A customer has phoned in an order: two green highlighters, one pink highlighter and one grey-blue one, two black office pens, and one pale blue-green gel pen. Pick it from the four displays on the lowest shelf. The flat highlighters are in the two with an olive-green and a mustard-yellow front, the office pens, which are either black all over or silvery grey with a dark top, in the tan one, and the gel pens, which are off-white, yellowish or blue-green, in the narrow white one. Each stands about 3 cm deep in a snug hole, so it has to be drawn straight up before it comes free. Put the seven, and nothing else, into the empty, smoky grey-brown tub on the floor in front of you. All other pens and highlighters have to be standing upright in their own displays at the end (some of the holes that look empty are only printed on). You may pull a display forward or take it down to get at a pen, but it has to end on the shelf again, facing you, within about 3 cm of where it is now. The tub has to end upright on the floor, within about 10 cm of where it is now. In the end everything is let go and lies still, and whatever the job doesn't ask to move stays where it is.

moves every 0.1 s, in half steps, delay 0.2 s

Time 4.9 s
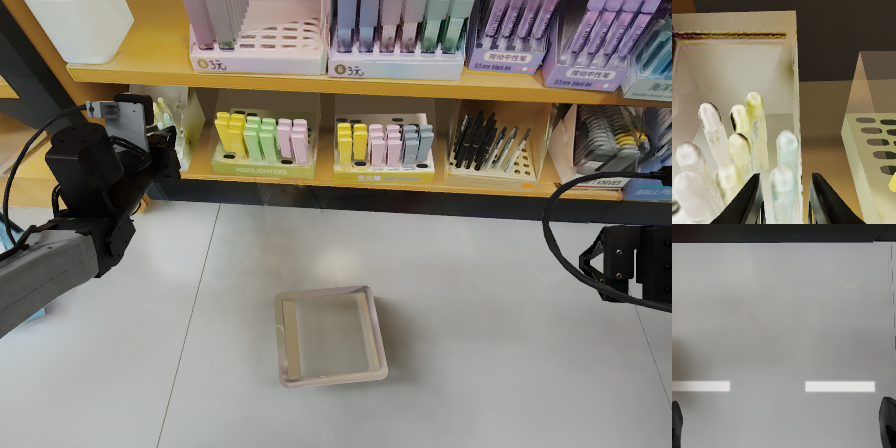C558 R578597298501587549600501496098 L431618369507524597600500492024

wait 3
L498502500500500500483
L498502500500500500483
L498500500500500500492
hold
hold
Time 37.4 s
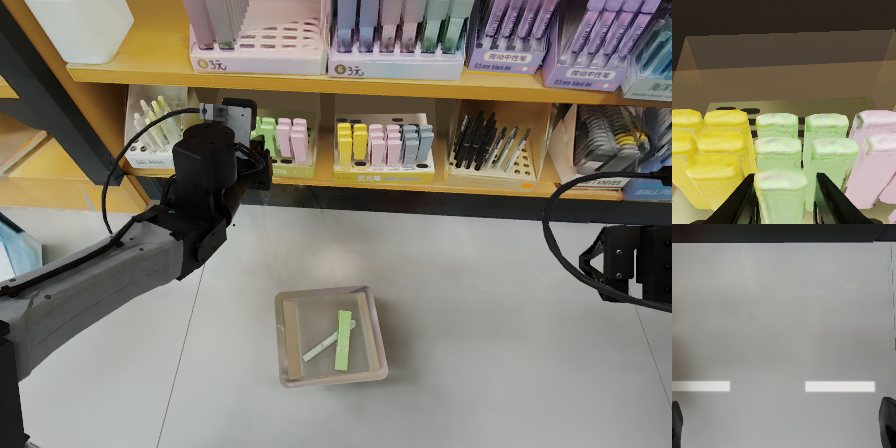C558 R578597298501587549600501496098 L466620367511531594599501489029

L498500500500502500486
L496500500500502500486
L496498500500500500491
L500500498500500500493
L500500498500500500493
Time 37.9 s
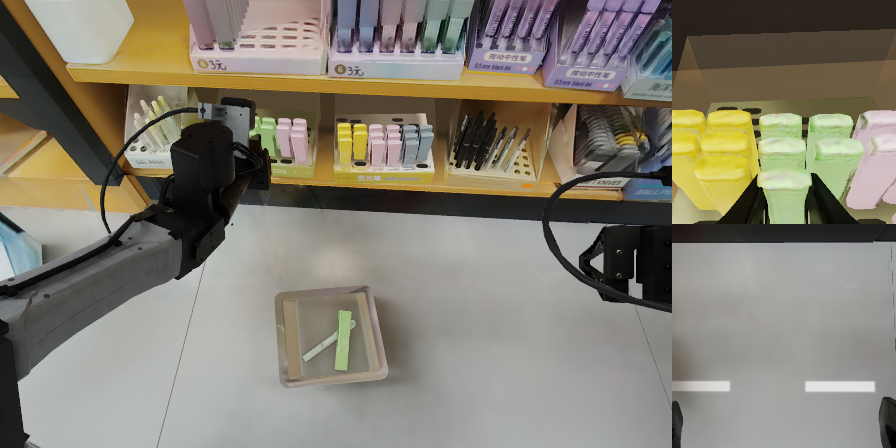C558 R578597298501587549600501496098 L466620367511531594599501488021

L500498498500500500493
hold
L500488498496500500490
L500476498490500501490
L500456498492500501490
L500442496494500500504
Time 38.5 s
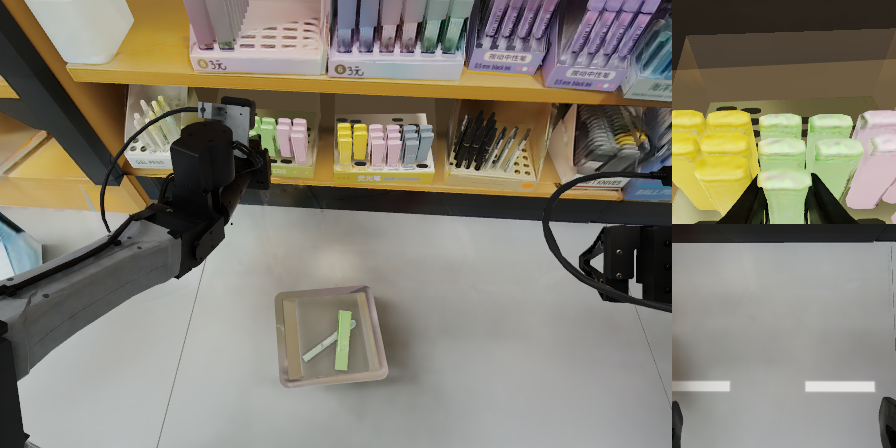C558 R578597298501587549600501496098 L466620367511532594599501488020

L497440492500500498500
L497438490506500498490
L497448490510500495490
L497456490512500495490
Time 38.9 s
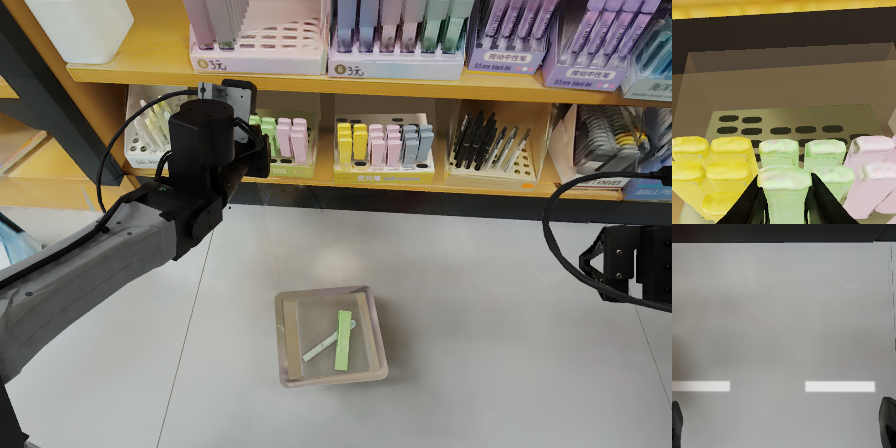C558 R578597298501587549600501496098 L466615368510536593599502488020

L497462492512500495504
L497464492512500495500
L497462492512500495490
L497460492512500495490
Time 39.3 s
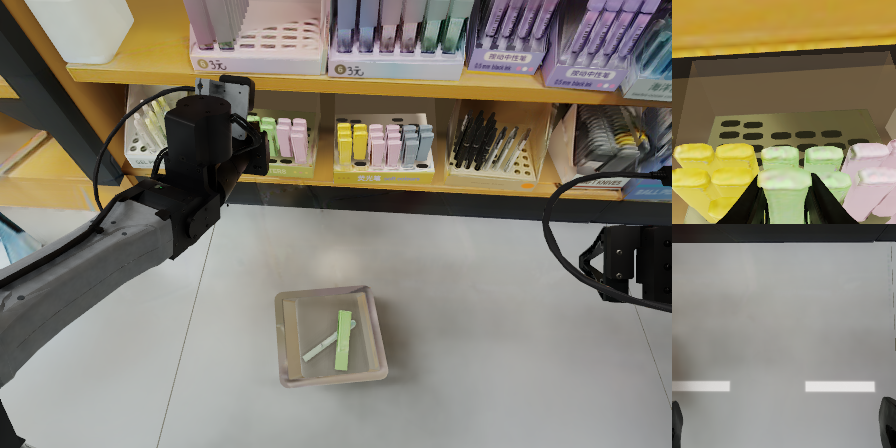C558 R578597298501587549600501496098 L466614368511536593599502488020

L497466492510500497490
L500482496506500498504
hold
L500504498500500500490
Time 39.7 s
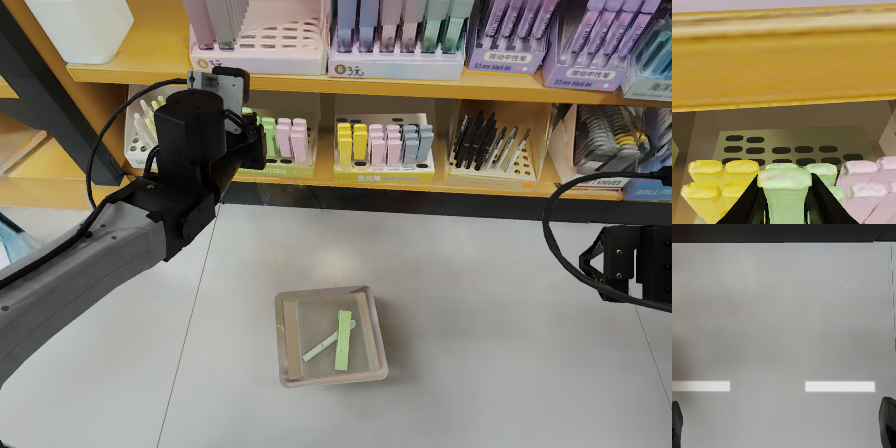C558 R578597298501587549600501496098 L466608367511531594599500488020

L500504498
L500506498498500500504
L500504498
L500502498500500500490
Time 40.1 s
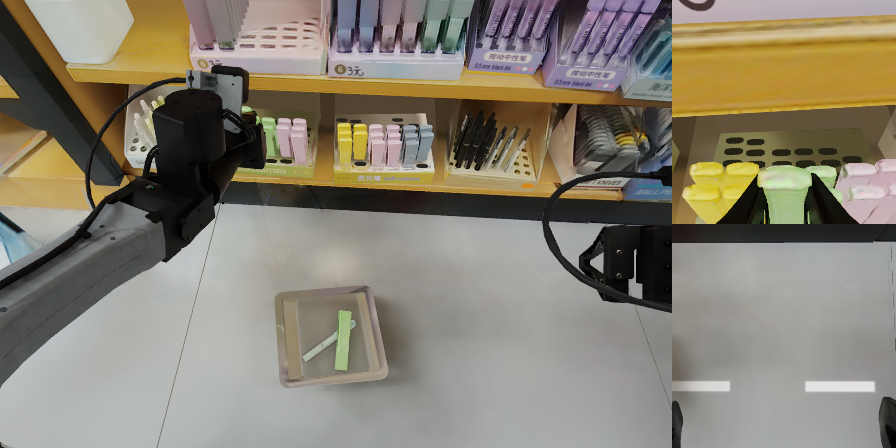C558 R578597298501587549600501496098 L466608367511531594599500488020

hold
L499500482498500500490
L498496466496500500490
L497492432490502501490
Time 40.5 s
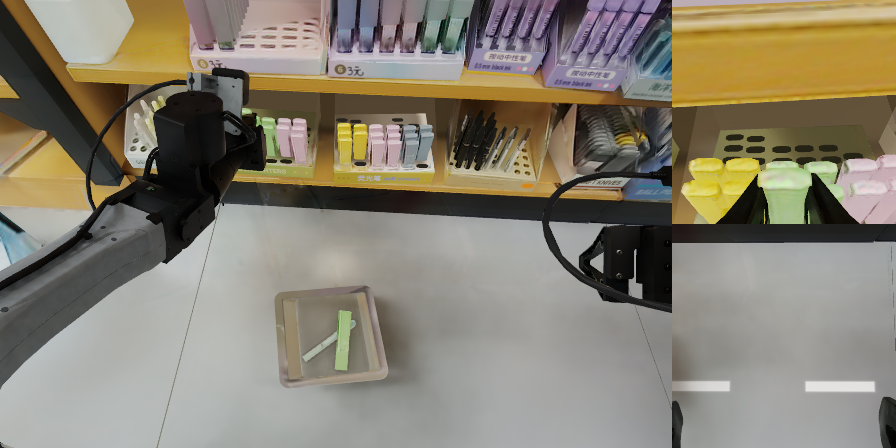C558 R578597298501587549600501496098 L466609367511531594599501488021

L500492408484502501490
L522506392472510504490
L542524389462516507504
L557550394453522511500
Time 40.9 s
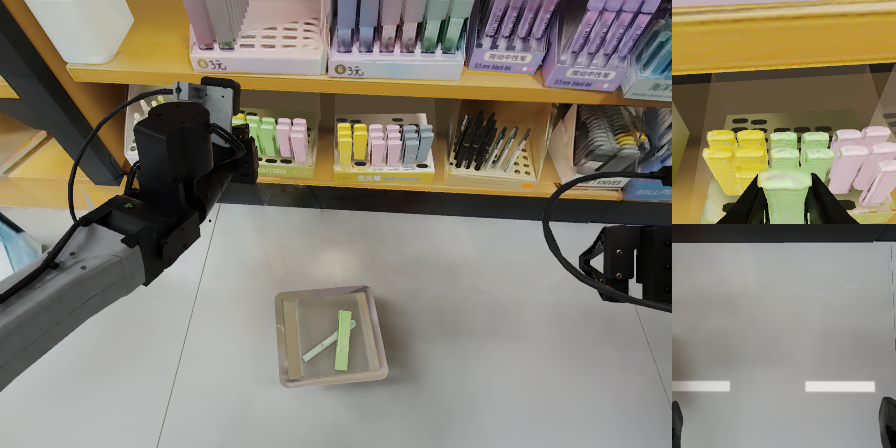C558 R578597298501587549600501496098 L465606357513533593599500486020

L563566397447524514490
L567564399445526516490
L569548397447528514490
L569538395451530515490
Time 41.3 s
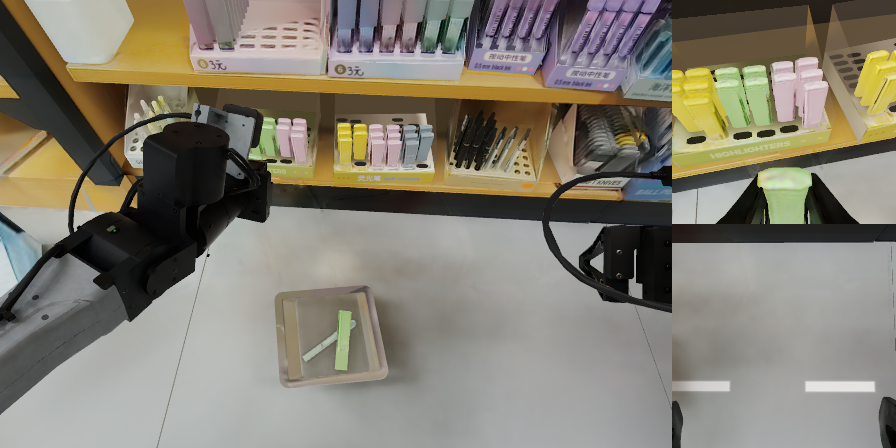C558 R578597298501587549600501496098 L474609341521550584597502475020

L567542393449528518490
L567550393449528522490
L565558395448528524490
L561566395450526528504
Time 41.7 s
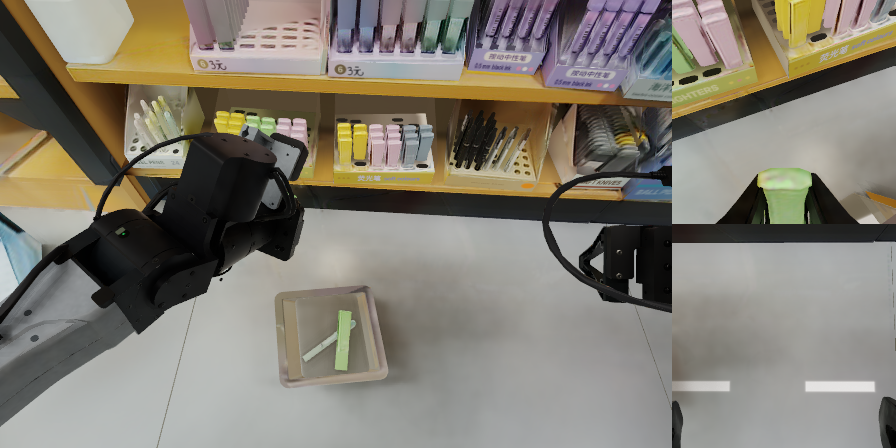C558 R578597298501587549600501496098 L486611326530567568591501459020

L555566396450526530500
L547558404456522529490
L540550415460520527490
L525544432468514524490
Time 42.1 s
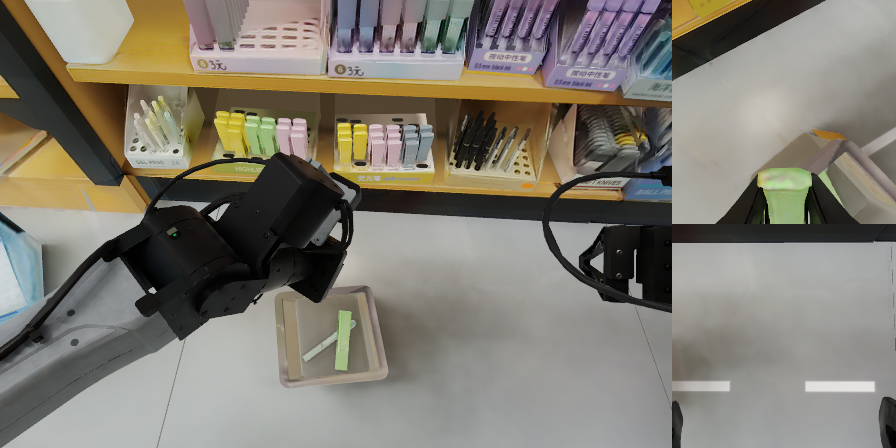C558 R578597298501587549600501496098 L498617311532581549583501444021

L518538443471510520490
L505530462479506516490
L500522476485502511490
L497516484489500509490
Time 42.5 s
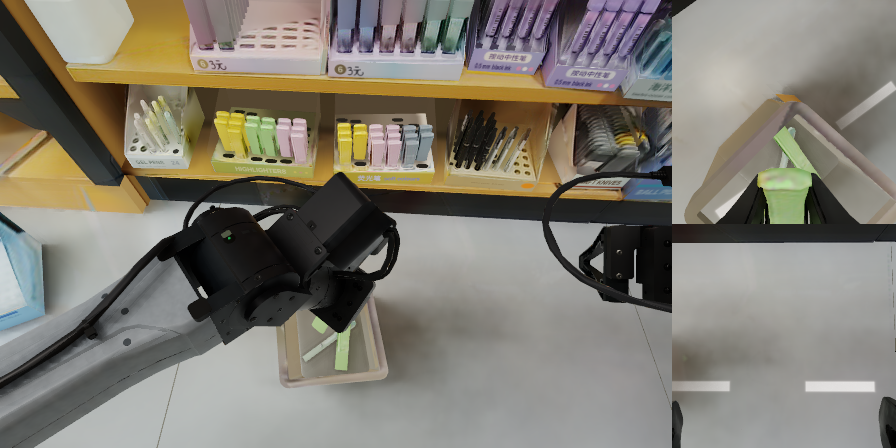C558 R578597298501587549600501496098 L504621302529589536577500437021

L499514488491498509490
L499514490491498509490
L501512490492500507490
L499514492492500507490
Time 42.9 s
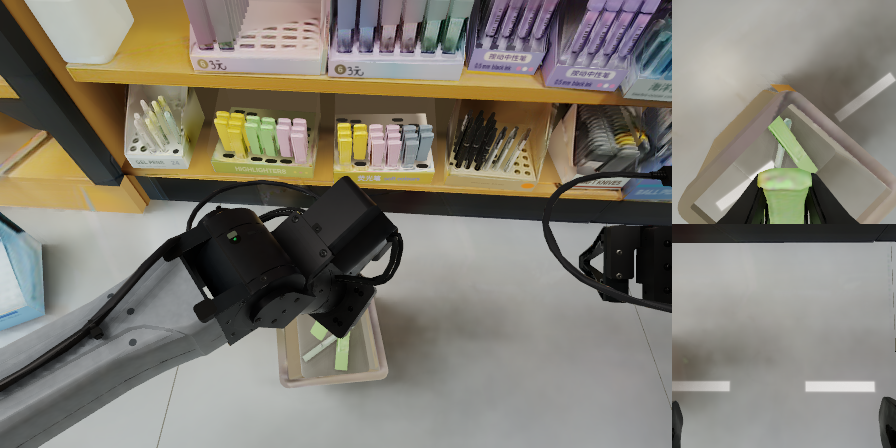C558 R578597298501587549600501496098 L503622301528590533577500436021

L497510492494500504490
L498506496
hold
hold
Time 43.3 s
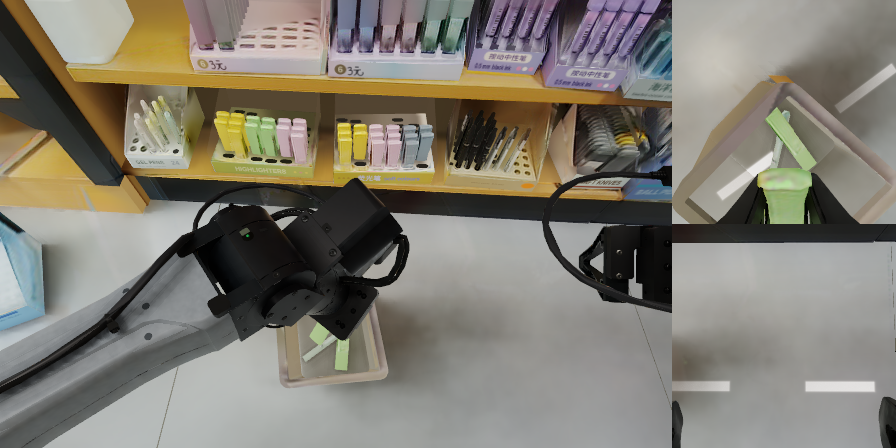C558 R578597298501587549600501496098 L503624300525592531577500436020

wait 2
L502512500
L502524500
L500556500
L498582500
L500594500
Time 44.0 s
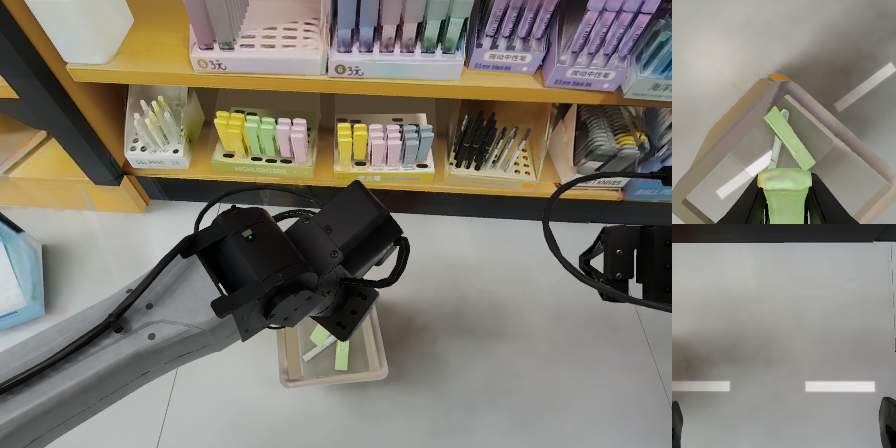C558 R578597298501587549600501496098 L503626300525592530577500436020

L506588506506500494490
L513574509507500491490
L513566511507500491490
L515552513507500491490
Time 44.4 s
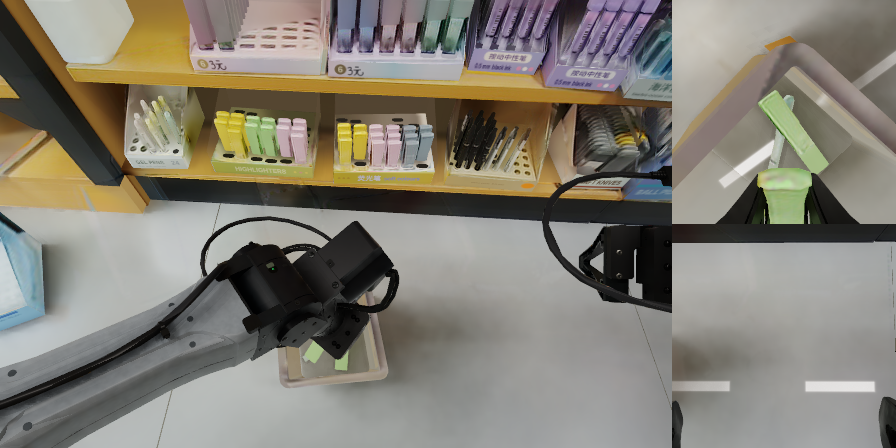C558 R578597298501587549600501496098 L501642298521594527577501436020

L511550511506500494490
L509544507504500496490
L504538506
L502526504504500498514
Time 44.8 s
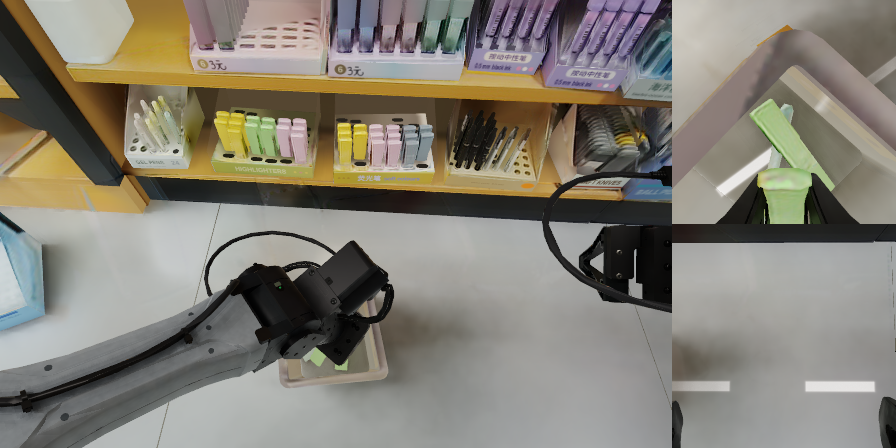C558 R578597298501587549600501496098 L502650299523593529577500436020

L500518502502500498510
L498514500502500500506
L496514500
L494514498
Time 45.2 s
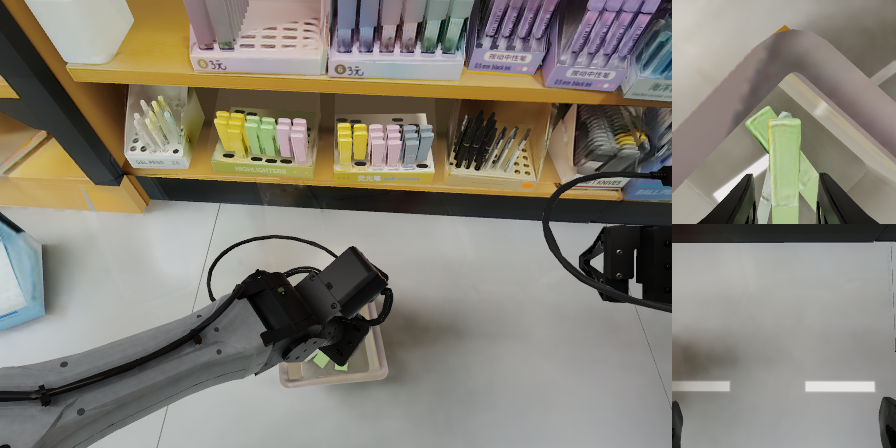C558 R578597298501587549600501496098 L503652300525592530577500436031

L494516496
L494514496
L496508500
hold
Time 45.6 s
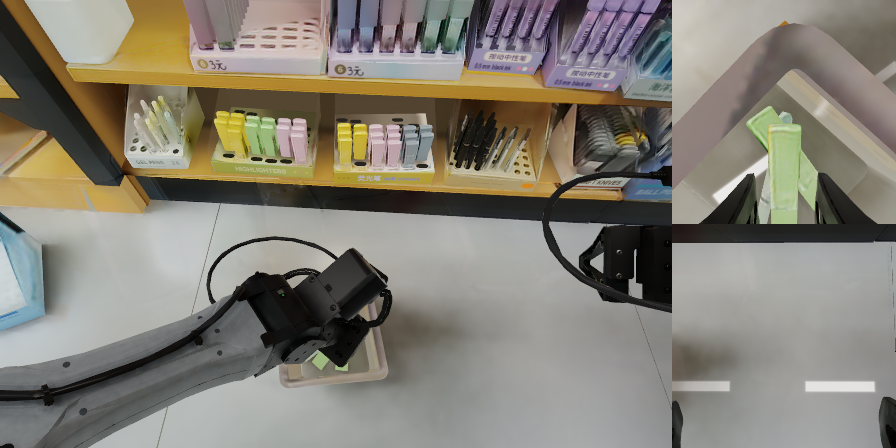C558 R578597298501587549600501496098 L503653299525592530577500436030

hold
hold
hold
hold
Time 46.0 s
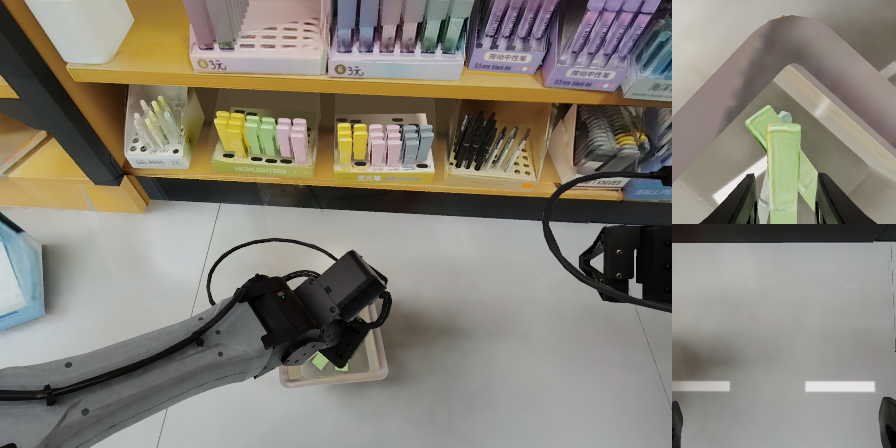C558 R578597298501587549600501496098 L503653299525592530577500436030

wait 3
L500484500500500500500
L500466498502500498500
L498428502506498494500
L501388510511498489500
L496364528523490480508
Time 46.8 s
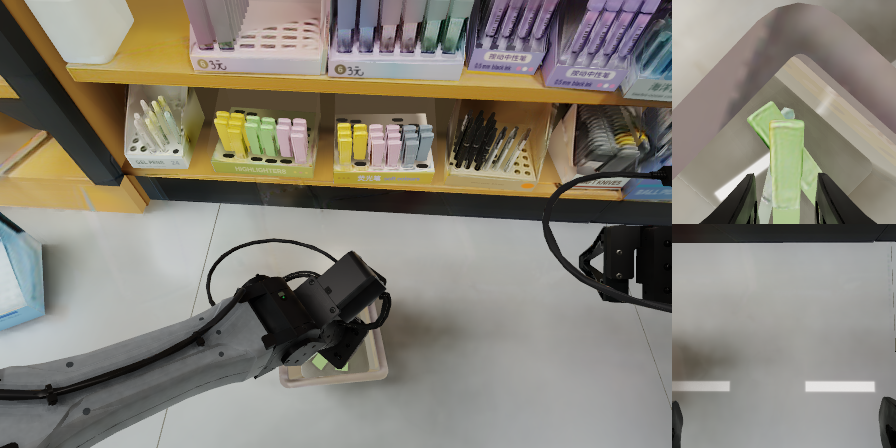C558 R578597298501587549600501496098 L503654299524592530577501436030

L487360541528486476508
L470394554532478476500
L461422571534470476500
L462438581536466475500
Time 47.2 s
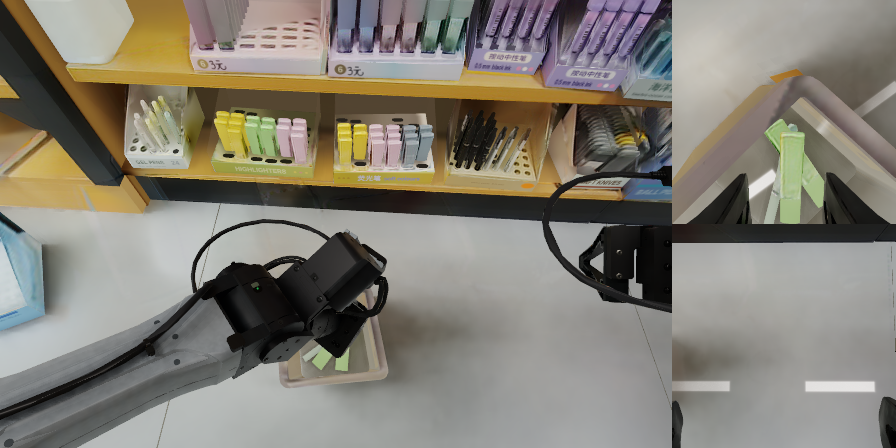C558 R578597298501587549600501496098 L502639302529587539579501439037

L462444583540466473500
L468436588544466473500
L468428590548466471500
L470420592552466472500
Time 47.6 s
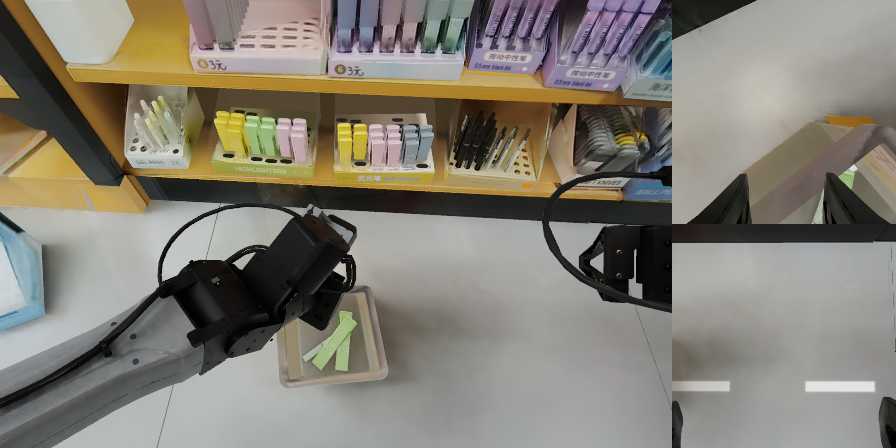C558 R578597298501587549600501496098 L495635313528579555587503452037

L466420593552466472500
L464418593554466474500
L462416593556466476500
L466418593555468478500
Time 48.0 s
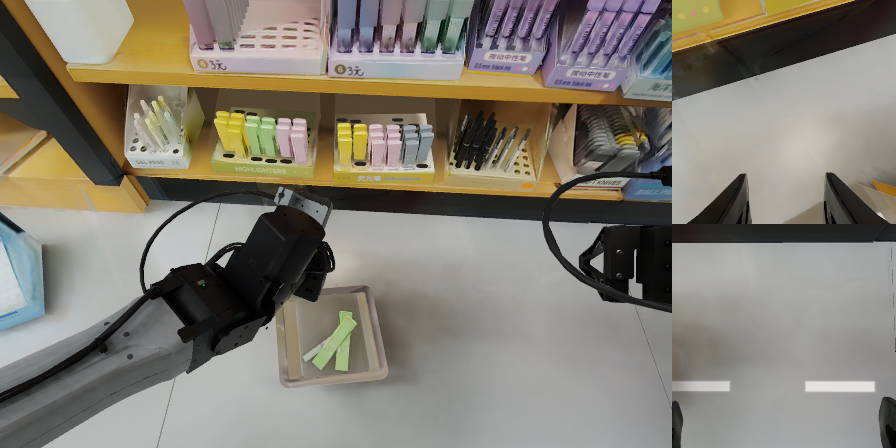C558 R578597298501587549600501496098 L489631325523564573594504467037

L471426594553470482500
L481444600545478487500
L487458601537484491500
L496460588530492492500
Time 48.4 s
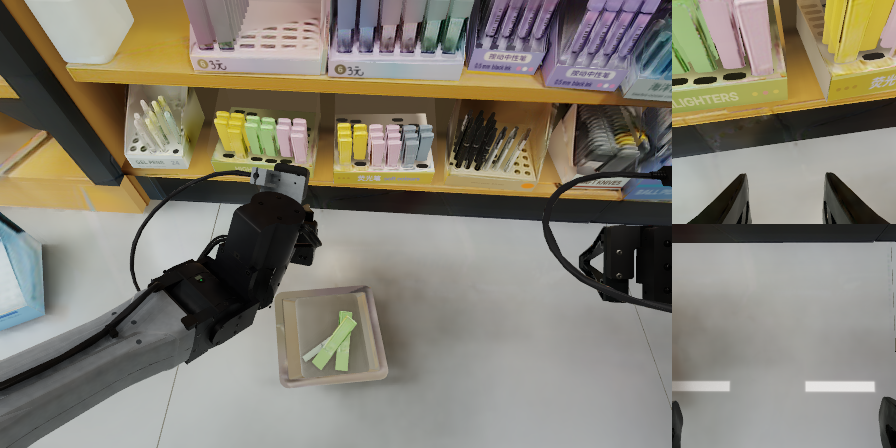C558 R578597298501587549600501496098 L484625338514545588598503483037

L507448578523496490500
L515434565523500488500
L516436555519502489500
L513450537515504491500
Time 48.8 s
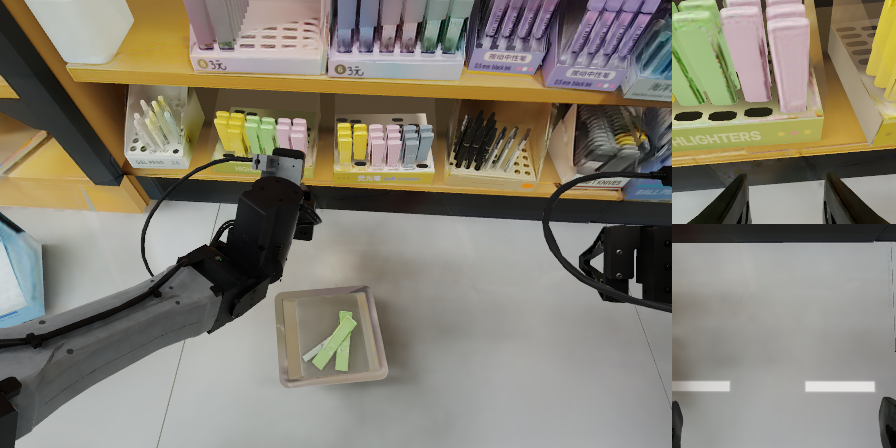C558 R578597298501587549600501496098 L482627350508538592599504489037

L512462523510504493500
L511464515510506493500
L511462513510504493500
L511462513510504493500
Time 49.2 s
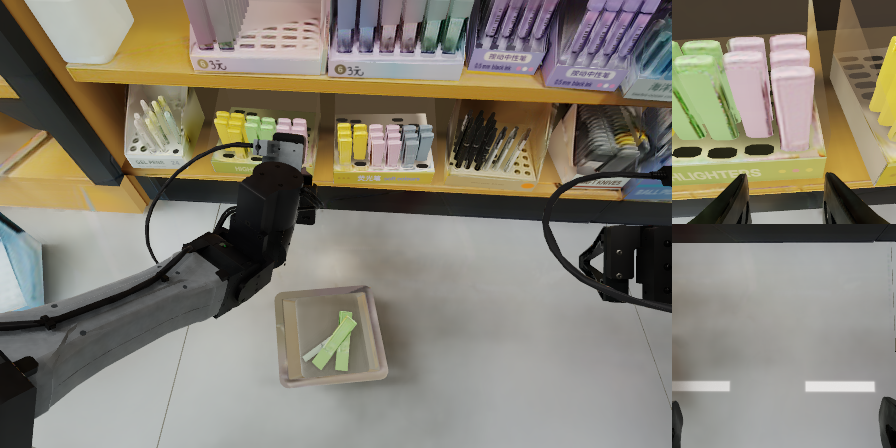C558 R578597298501587549600501496098 L482625354508535593599503490037

L511462513510504493500
L509466511508504493500
L507480508506504496500
L502492504
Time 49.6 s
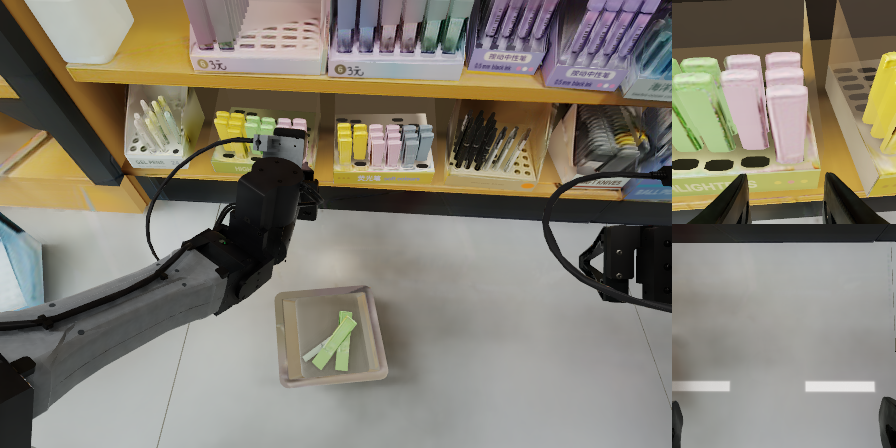C558 R578597298501587549600501496098 L483622355510533594599502489037

hold
hold
hold
hold
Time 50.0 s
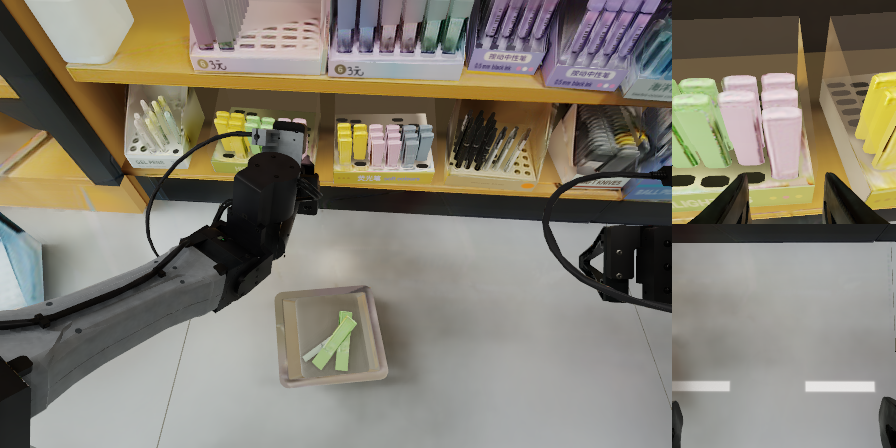C558 R578597298501587549600501496098 L484620356511531594599501488037

L499500508
L497500518
L498498528
L500500532
L502504526
L503508520
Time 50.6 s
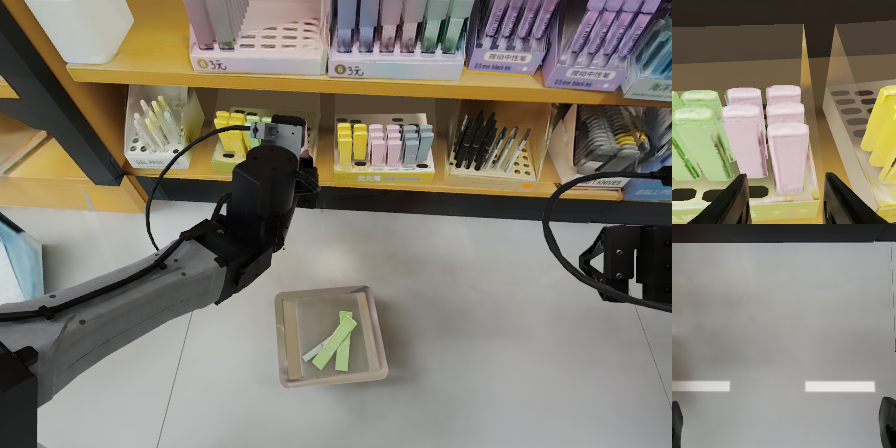C558 R578597298501587549600501496098 L484619359511530595599500488037

L505508516
L505508516
L503508516
L501510514
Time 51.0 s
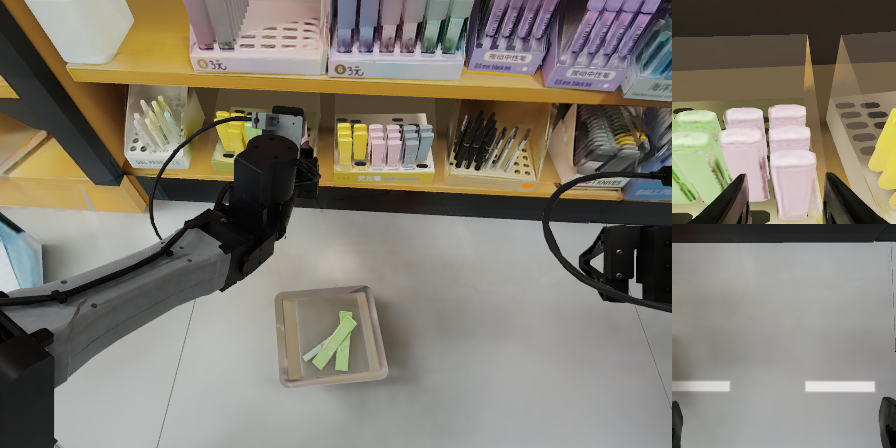C558 R578597298501587549600501496098 L484619363511529595599500489037

L501514510494502504500
L500514504494502504500
L502514500494502504500
L502514498494500502500
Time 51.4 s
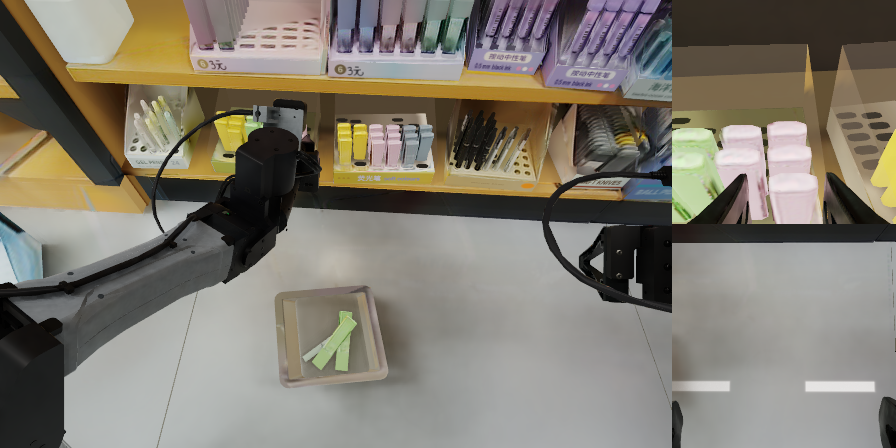C558 R578597298501587549600501496098 L484618365511529595599500488037

L500514498
L500514498
L502512498
L502510500
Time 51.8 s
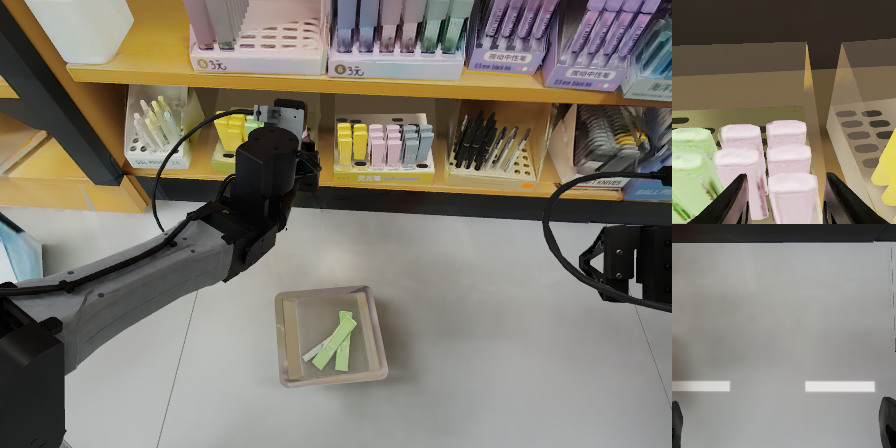C558 R578597298501587549600501496098 L484619365512529595599500488037

L502504500
hold
hold
hold
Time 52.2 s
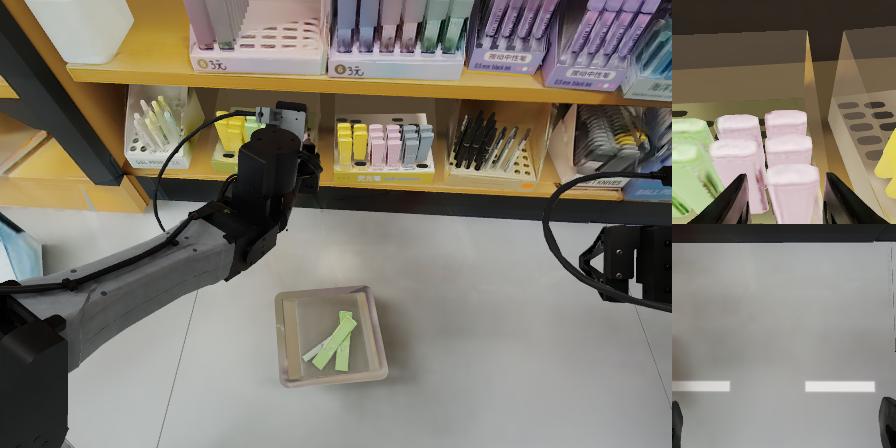C558 R578597298501587549600501496098 L484620365511531594599501488037

L504498498502500500477
L504498498502500500477
L502498500502500500486
L498498500502498500493
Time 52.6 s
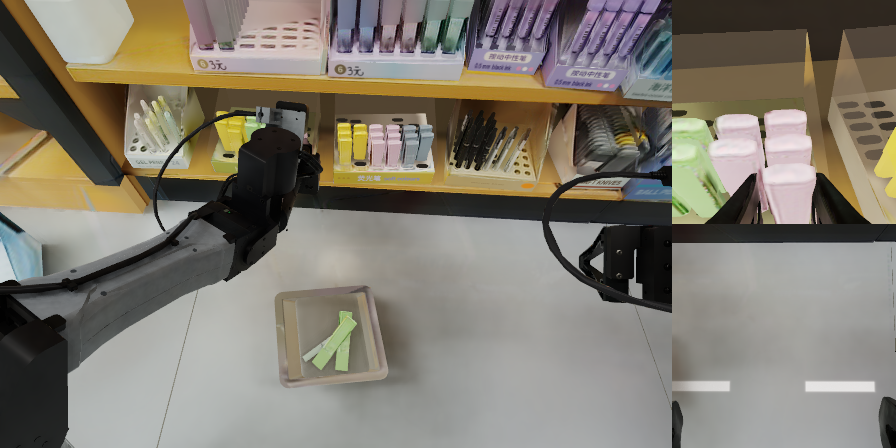C558 R578597298501587549600501496098 L484620365512532594599501487024

L500498500502498500493
L500498500502500500493
hold
L498486500496498500490
L498476500490498501490
L498456500492498501490
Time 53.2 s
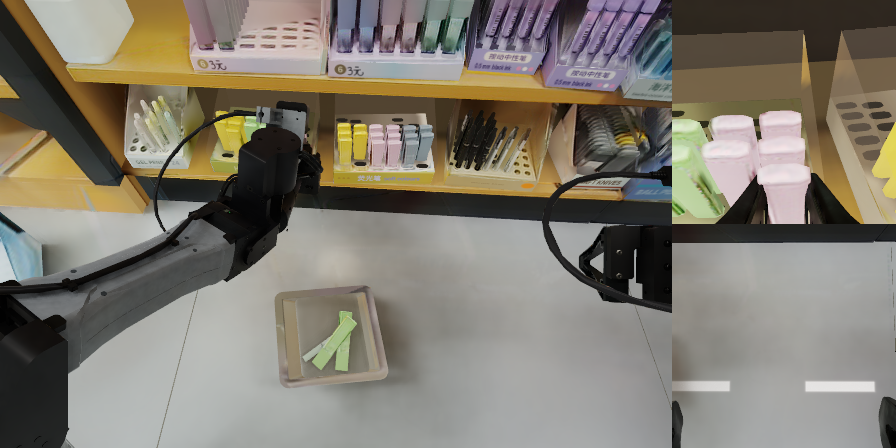C558 R578597298501587549600501496098 L484620365512531594599501487021

L498444498494500500490
L496448494498500500490
L495448492502500500504
L495456490
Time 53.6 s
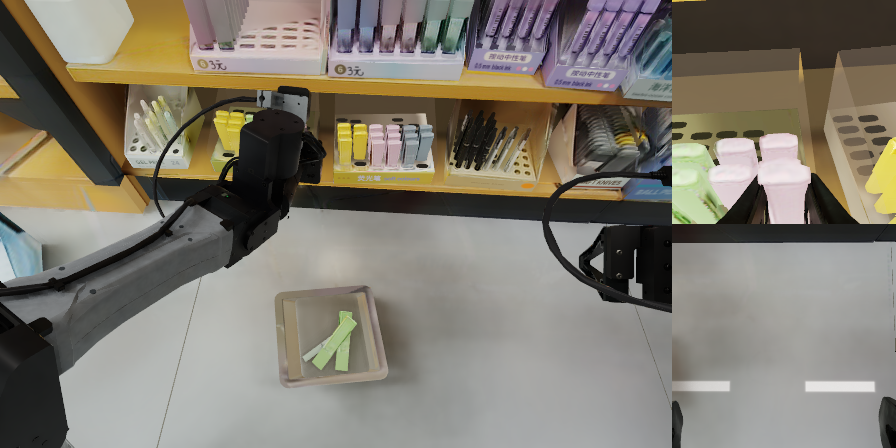C558 R578597298501587549600501496098 L485615366511534593599501488020

L493460490508500499490
L491462491508500497490
L491462491508500497490
L493462490508500497504
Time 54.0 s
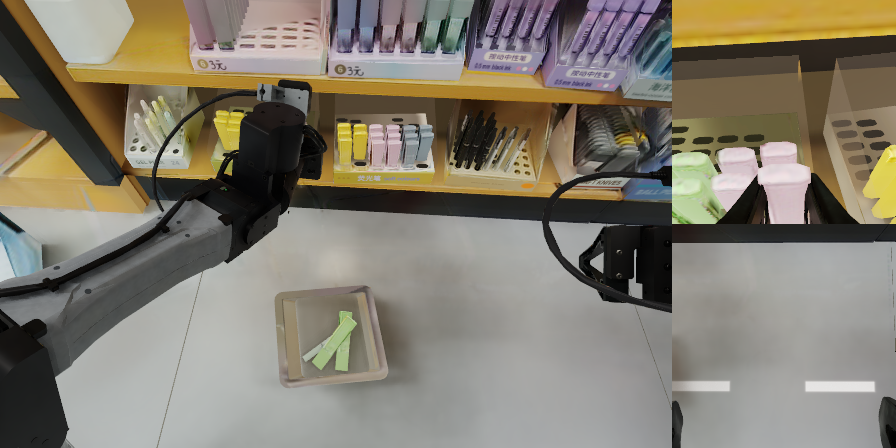C558 R578597298501587549600501496098 L485614367511534593599501488020

L493458490508500497500
L493464490506500500490
L496478494
L498494498
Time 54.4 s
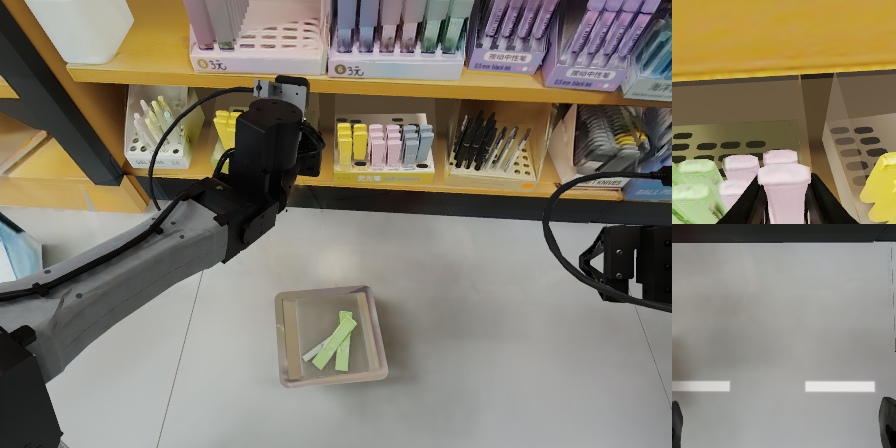C558 R578597298501587549600501496098 L485611366511533594599501488020

L498500498500500502504
hold
L497500482498500502490
L495498464494500502490
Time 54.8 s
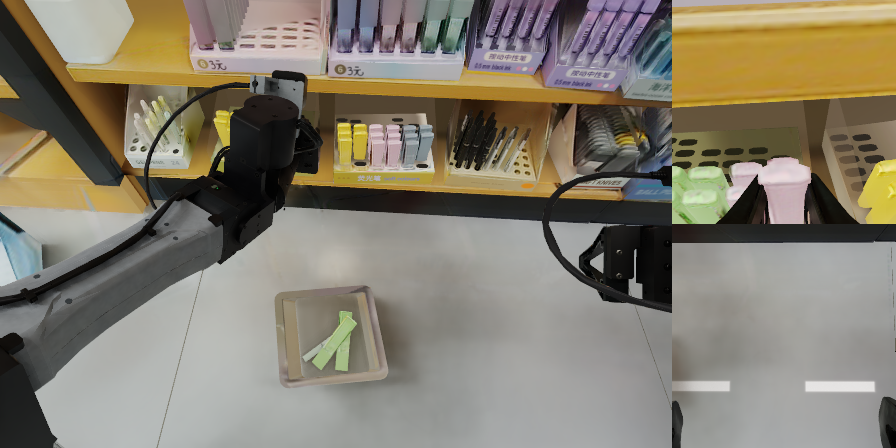C558 R578597298501587549600501496098 L485609366511531594599500488020

L493498428488502503490
L493502402480502503504
L504520385468506504500
L512538383456508507490
